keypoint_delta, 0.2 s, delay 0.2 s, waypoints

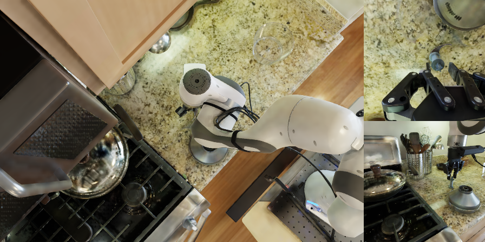R 40 1273 220, 0 100 0, -72 0 -69, 42. Camera 1343, 0 99 13, 100 0 0

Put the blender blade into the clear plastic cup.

R501500499498499498504499505
